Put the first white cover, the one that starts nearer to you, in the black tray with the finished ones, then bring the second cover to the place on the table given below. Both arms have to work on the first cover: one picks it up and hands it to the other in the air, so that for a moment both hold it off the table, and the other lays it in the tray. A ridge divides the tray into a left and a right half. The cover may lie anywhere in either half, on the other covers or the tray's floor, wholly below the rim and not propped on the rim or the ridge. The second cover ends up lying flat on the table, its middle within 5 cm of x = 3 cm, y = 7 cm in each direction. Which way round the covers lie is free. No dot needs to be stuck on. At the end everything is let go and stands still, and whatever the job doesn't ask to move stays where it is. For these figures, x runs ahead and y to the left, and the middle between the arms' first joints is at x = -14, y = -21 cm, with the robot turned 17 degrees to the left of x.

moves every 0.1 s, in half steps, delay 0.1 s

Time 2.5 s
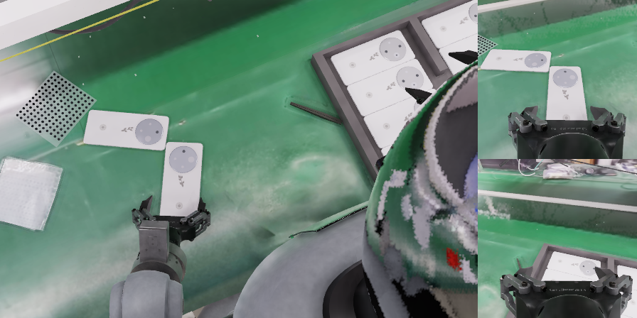C572 R578713357448561560577502564103e633668223 L472751311503571570600500496089e470680169

L501504499500500500493
L503510497500500500493
L504512496501500499495
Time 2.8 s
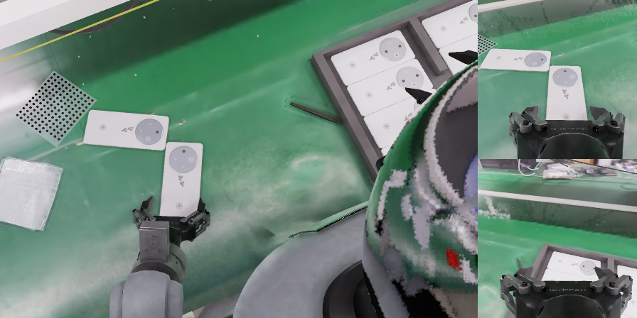C572 R578713357448561560577502564103e633668223 L472752311503571570600500496084e470680168

L503508497
L503510497
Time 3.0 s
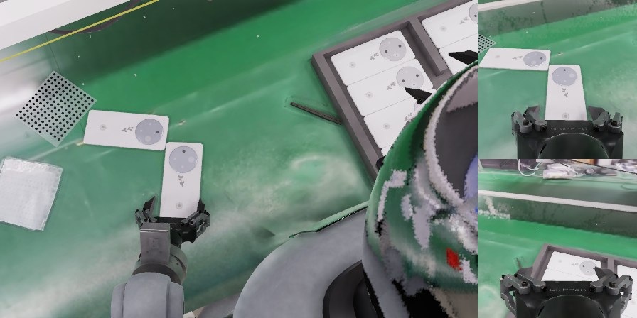C572 R578713357448561560577502564103e633668223 L472753310503571570600500496083e470680168

L504510499
L504512496e490496499
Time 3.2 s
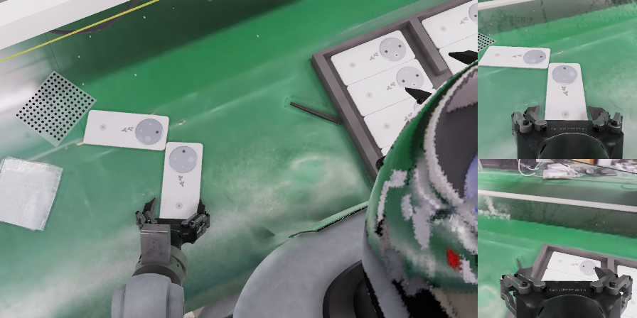C572 R578713357448561560577502564103e633668223 L472754310503571570600500496083e470680168

L503508497e487496499
L501508499
